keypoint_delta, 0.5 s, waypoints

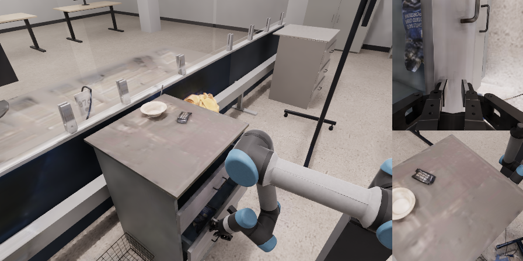R 71 1066 630, -41 86 30, 69 51 -51, 21. Camera 1511, -1 59 81, 100 2 0

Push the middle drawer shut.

R469502525497498502503502498
